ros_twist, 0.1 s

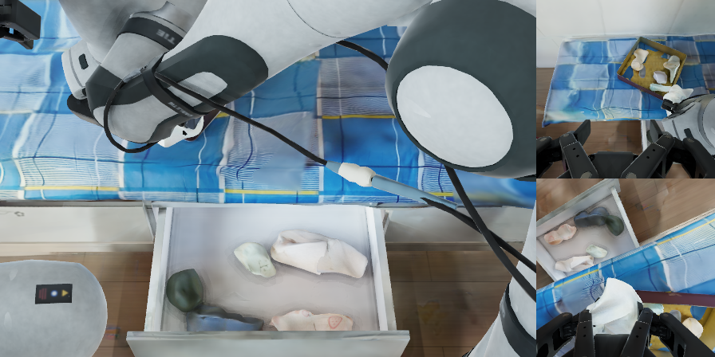R 400 157 136, 22 -10 -97, 40 92 0, 54. L 347 338 344, 48 0 -88, 0 -100 0, 89. Camera -199 -3 851, 57 1 -82, 2 -100 0

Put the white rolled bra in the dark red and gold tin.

right_twist: {linear: {x: 0.118, y: 0.013, z: -0.003}, angular: {x: 0.02, y: -0.06, z: -0.06}}
right_gripper: {position: 0.016}
left_twist: {linear: {x: 0.000, y: 0.000, z: 0.000}, angular: {x: 0.00, y: 0.00, z: 0.00}}
left_gripper: {position: 0.089}
